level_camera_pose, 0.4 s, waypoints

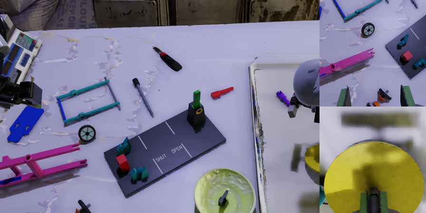R 381 781 444, 5 95 -29, 40 25 88, 13. L -303 445 390, 5 88 47, 100 -1 -9, 56. Camera 846, -7 78 63, 100 9 0
R595695361505595471540525588013 L424611348505588547600499491056

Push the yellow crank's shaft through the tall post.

R567682358458586469554550568000 L456628350517595527598485490028
